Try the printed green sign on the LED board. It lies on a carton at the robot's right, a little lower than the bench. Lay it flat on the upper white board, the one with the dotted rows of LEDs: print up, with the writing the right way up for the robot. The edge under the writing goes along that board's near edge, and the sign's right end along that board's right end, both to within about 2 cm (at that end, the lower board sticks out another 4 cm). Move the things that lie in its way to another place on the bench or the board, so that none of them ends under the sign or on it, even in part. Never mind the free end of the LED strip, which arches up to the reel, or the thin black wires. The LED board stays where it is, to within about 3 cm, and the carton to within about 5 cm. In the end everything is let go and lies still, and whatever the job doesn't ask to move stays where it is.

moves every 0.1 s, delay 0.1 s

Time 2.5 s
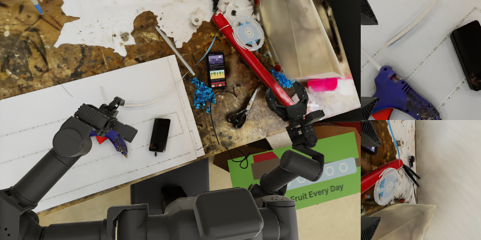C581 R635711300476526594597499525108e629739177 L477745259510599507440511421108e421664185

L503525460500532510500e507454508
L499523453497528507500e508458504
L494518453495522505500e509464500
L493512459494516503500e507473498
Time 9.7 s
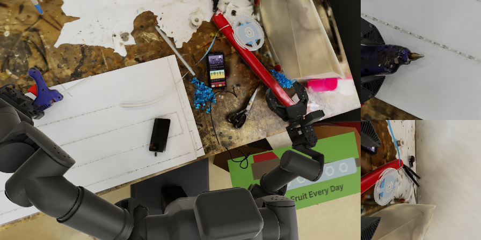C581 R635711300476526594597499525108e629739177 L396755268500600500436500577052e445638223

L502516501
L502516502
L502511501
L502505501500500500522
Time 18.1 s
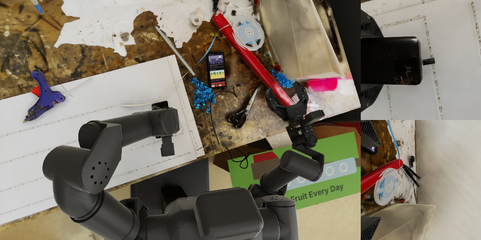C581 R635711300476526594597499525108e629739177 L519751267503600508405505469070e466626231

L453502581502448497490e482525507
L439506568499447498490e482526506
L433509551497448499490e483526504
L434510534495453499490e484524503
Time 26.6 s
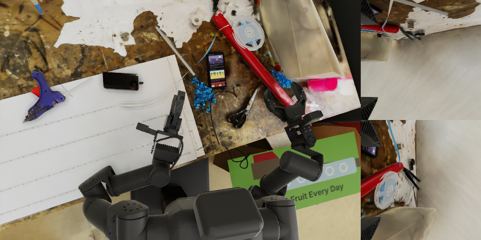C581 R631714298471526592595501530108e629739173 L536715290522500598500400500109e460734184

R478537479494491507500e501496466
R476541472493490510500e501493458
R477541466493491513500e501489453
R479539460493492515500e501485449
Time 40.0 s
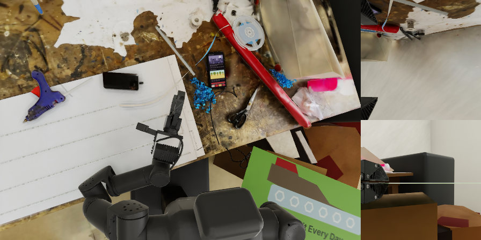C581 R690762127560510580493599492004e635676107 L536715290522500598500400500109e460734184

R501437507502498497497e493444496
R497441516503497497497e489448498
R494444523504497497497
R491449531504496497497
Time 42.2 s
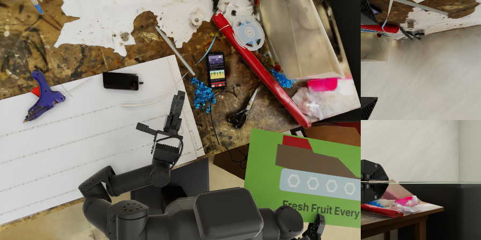C581 R682717165541502591499600498004e634631115 L536715290522500598500400500109e460734184

R501485525502495498497
R501486525502496499497
R501485531502495499497
R499482537503493498497
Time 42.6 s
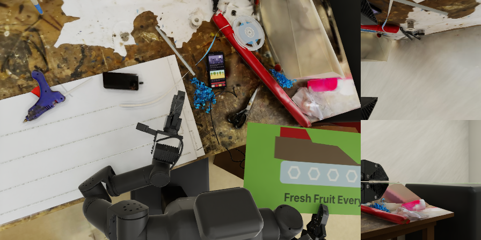C581 R682713176534502594499600498004e638627120 L536715290522500598500400500109e460734184

R500486525502496498497
R500487525502496499497e508491512
R498486532502495499497e511490514
R495485538502494499497
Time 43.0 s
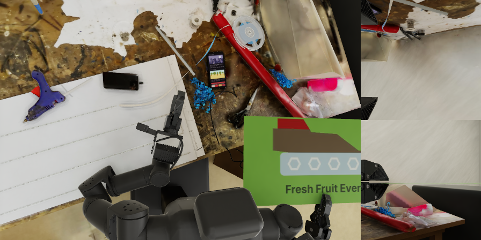C581 R682710188528501596500600499004e641624123 L536715290522500598500400500109e460734184

R497488526502496499497
R497489526502496499497
R496489532502496499497
R493487538503495499497
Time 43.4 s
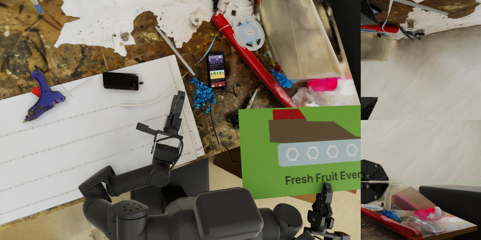C581 R680707201521501598500600498004e643622127 L536715290522500598500400500109e460734184

R495489526503496499497
R494490526503496499497
R493491532502496500497
R489490538502495500497
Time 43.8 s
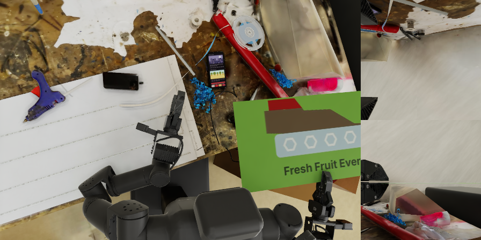C581 R677705213516501599500600499004e646622129 L536715290522500598500400500109e460734184

R492491526502497499497
R492491526503497499497
R492492532503496500497
R488490538503495500497
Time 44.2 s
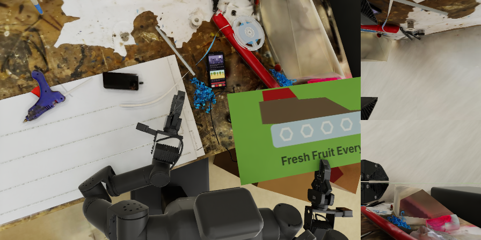C581 R674705224511502599500600498004e648622131 L536715290522500598500400500109e460734184

R491490526503497499497
R492490526503497499497
R491491532503496500497
R487489538503495500497e511517496
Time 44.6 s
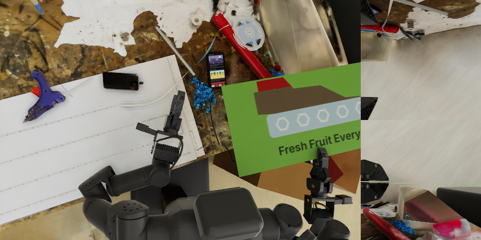C581 R671704234507502600501600498004e652625132 L536715290522500598500400500109e460734184

R490490527503497500497e506516492
R491488526504498499497
R490490532503497499497
R485489537504496500497
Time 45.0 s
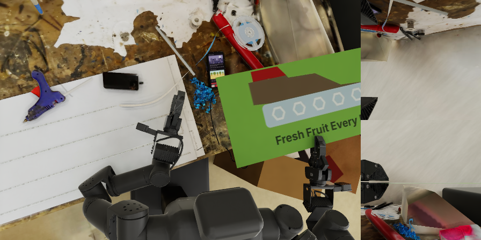C581 R667704247503503600501600497004e656631131 L536715290522500598500400500109e460734184

R489489527504497500497e510522495
R489490526503497500497e510526493
R488488531504498500497
R485488536504498500497
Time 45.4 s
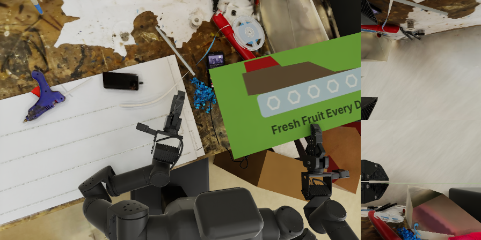C581 R664703259500502600501600498004e662639132 L536715290522500598500400500109e460734184

R486489526504497500497
R487489526504498500497e513527504
R488490531503499499497e516534507
R483487536504498500497
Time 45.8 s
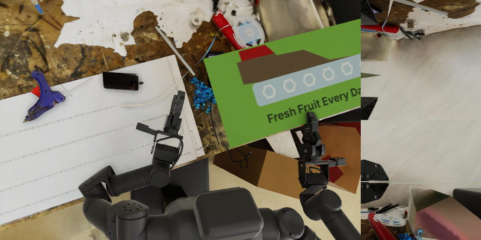C581 R659703270499503600501600497004e669648137 L536715290522500598500400500109e460734184

R485487525504498500497
R486488525504498500497
R486489530503499500497e515529521
R481489535503499500497e517534528
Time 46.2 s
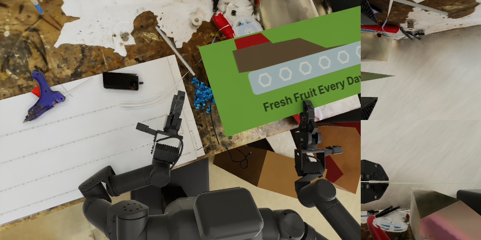C581 R654703281497504600501600497004e675657145 L536715290522500598500400500109e460734184

R487486525505499500497
R485487525505499500497
R485491530503500500497
R481490534e511520542
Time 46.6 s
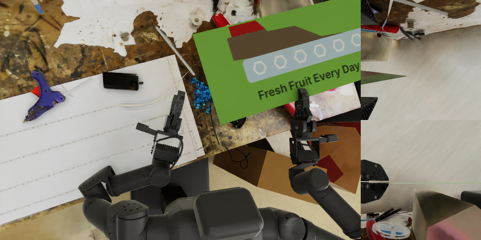C581 R649703292498502600500600498004e680666156 L536715290522500598500400500109e460734184

R485488524504499499497e506517528
R487486524505500499497
R486489530504501499497
R480489534503500500497
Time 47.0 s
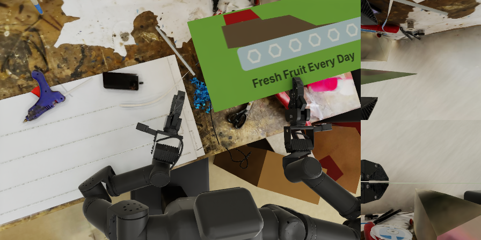C581 R643703302499503600500600497004e683670171 L536715290522500598500400500109e460734184

R484486524504499500497
R485486523505499499497
R483488528504500499497
R477488532503500499497
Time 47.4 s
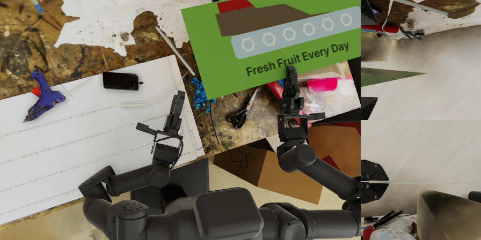C581 R636703313498503600501600497004e683671187 L536715290522500598500400500109e460734184

R483487522504500500497
R481494522503501501497e491520530
R473498523
R467494523503499501497
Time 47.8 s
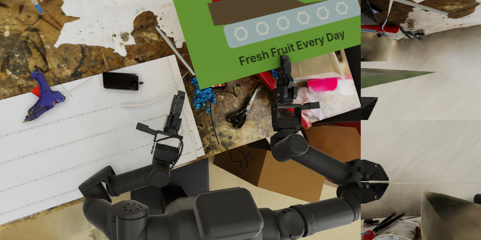C581 R629702320498502600502600498004e680674198 L536715290522500598500400500109e460734184

R478489516504499501497
R478487511504498500497
R473487510504498499497e487521518
R463488511504497500497e483525522
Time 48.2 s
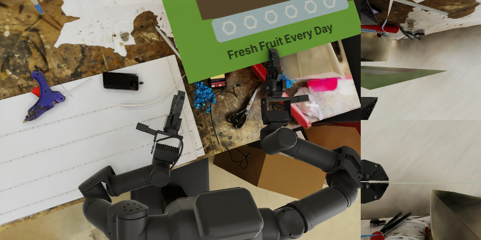C581 R617702326495502600502600498004e675681209 L536715290522500598500400500109e460734184

R475492507503498502497
R477493502503499501497
R472489500504498500497
R460490498504496500497
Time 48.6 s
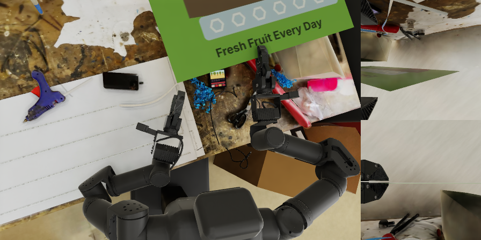C581 R608703328493503600501600497004e670687215 L536715290522500598500400500109e460734184

R472489498504497500497e488512512
R474488497504497500497e488511510
R470492494503497501497
R463493493503496501497
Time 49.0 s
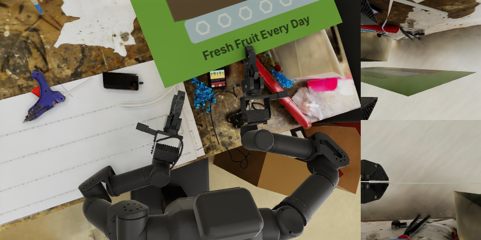C581 R594704326489503599501600498004e664692221 L536715290522500598500400500109e460734184

R472489495504497501497
R474488495504497500497
R471490493503498500497
R462491491504496501497
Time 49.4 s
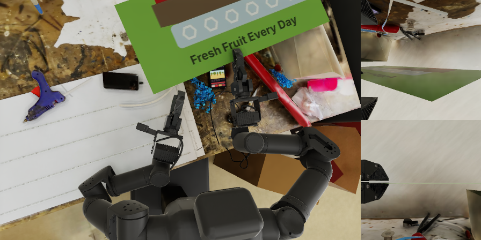C581 R584705323485503599502600497004e658694226 L536715290522500598500400500109e460734184

R472488494504497501497
R476492492504498501497
R475495488504499501497e478511511
R467498485504498501497
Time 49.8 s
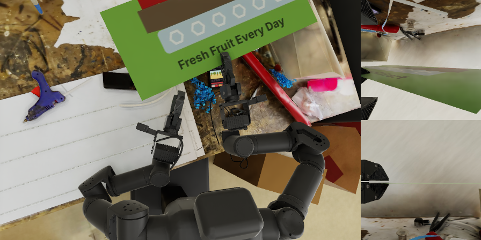C581 R573706319482502598501600498004e651696232 L536715290522500598500400500109e460734184

R477500489
R484503490
R487501490
R487502490
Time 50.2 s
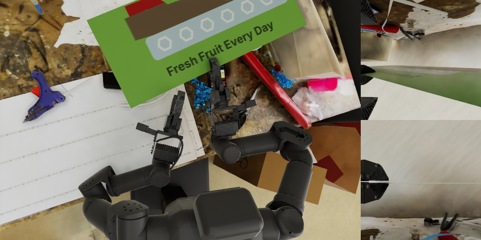C581 R562708314481501598501600499004e642705233 L536715290522500598500400500109e460734184

R490501492
R492498494
R493496495
R494495496
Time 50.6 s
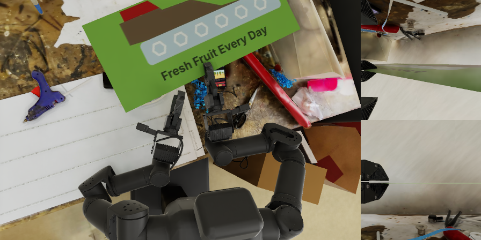C581 R559711311481502598501600498004e637710231 L536715290522500598500400500109e460734184

R495494497
R495495497e496512492
R495495496e496514490
R497495498
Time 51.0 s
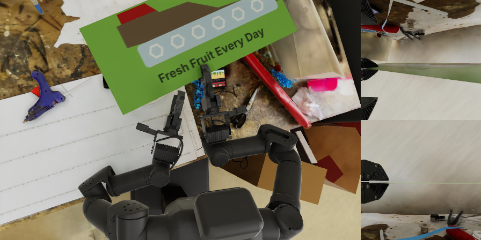C581 R556712309480502598502600499004e635713230 L536715290522500598500400500109e460734184

R500492500
R501489501503500501497
R501489501503500501497
R501489501503500501497
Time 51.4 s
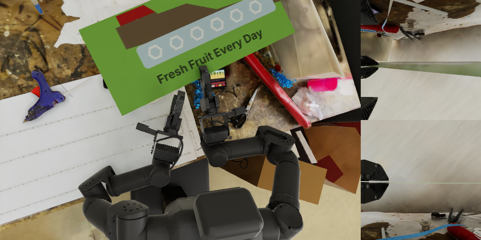C581 R556713309480502598502600498004e635715229 L536715290522500598500400500109e460734184

R501489501503500501497
R501489501503500501497
R502489501503500501497e500503497
R502489501504501501497e500503497
R502489501504501501497
R501491501503500501497
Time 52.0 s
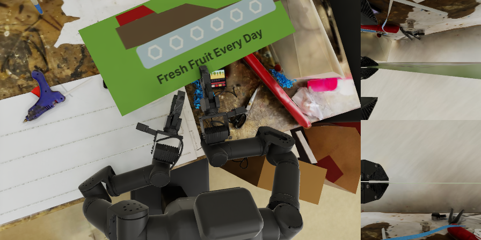C581 R556713309481502598502600498004e635716228 L536715290522500598500400500109e460734184

R500491501
R502489501503500501497
R503488501503501501497
R502489501503501501497
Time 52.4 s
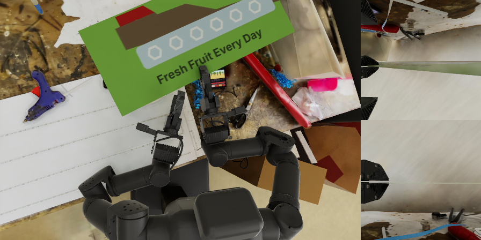C581 R556714309480503598502600497004e635716228 L536715290522500598500400500109e460734184

R501488501504500501497
R500489501504500501497
R500489500504500501497
R501489501503501501497
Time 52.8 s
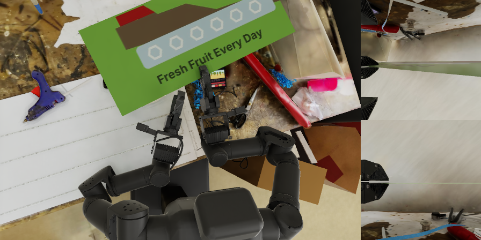C581 R556713309480503598502600498004e635715228 L536715290522500598500400500109e460734184

R501489501503501501497
R500489501504500501497
R501488501504500501497
R501490500503500501497
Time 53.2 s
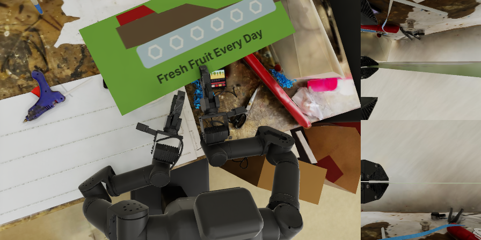C581 R556713309480502598502600498004e635715228 L536715290522500598500400500109e460734184

R502490501503500501497
R502489501504500501497
R502489501504500501497
R501489501503501502497
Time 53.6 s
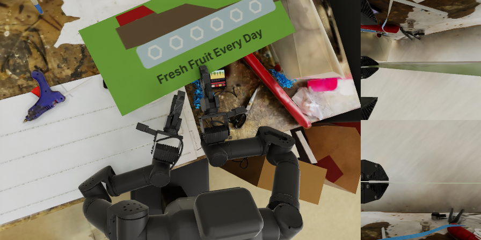C581 R556713309480502598502600498004e635716228 L536715290522500598500400500109e460734184

R501489501503501502497
R501489501503500501497
R501489501504500501497
R502488501504500501497
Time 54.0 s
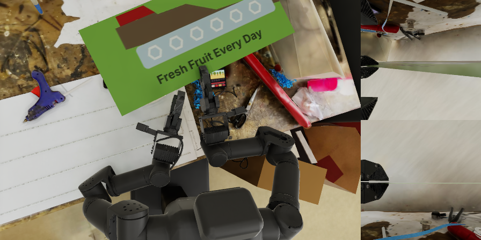C581 R556713309480503598502600498004e635716228 L536715290522500598500400500109e460734184

R502489501504501501497
R502490501503500501497
R501490501503500501497
R501489501503500501497
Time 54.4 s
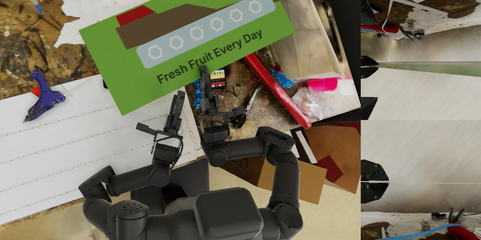C581 R556713309480503598502600498004e635716228 L536715290522500598500400500109e460734184

R502488501503501501497
R502488501504501501497
R500488501504500501497
R500489500504500501497
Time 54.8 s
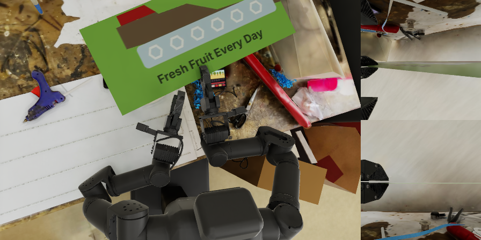C581 R556713309481502598502600498004e635715228 L536715290522500598500400500109e460734184

R500490500503500501497
R501489500503500501497
R501490501503500501497
R501489501504500501497
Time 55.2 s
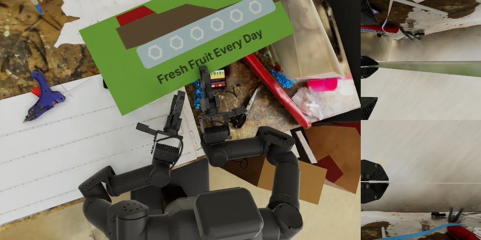C581 R556713309480503598502600497004e635715228 L536715290522500598500400500109e460734184

R501489501504500501497
R501489501503501501497
R502490501503501501497
R501488501504500501497
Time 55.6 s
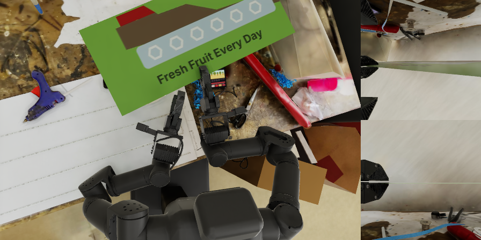C581 R556713309481503598502600497004e635715228 L536715290522500598500400500109e460734184

R500488501504500501497
R501490501503500501497
R502490501503500501497
R501489501503500501497
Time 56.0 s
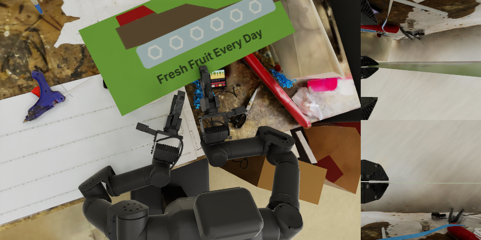C581 R556713309480503598502600498004e635715228 L536715290522500598500400500109e460734184

R501489501504501501497
R502489501504501501497
R501489501503500501497
R501490500503500501497
